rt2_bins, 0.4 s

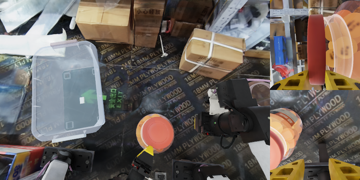R 183 -240 321, 0 0 -100, -1 -100 0, 30. L 78 -61 237, 91 -39 -14, -14 5 -99, 20. Camera 142 0 844, 26 3 -96, 10 -100 0

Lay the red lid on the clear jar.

0 128 128 128 128 128 128 173 128 128 128 128 127 129 255
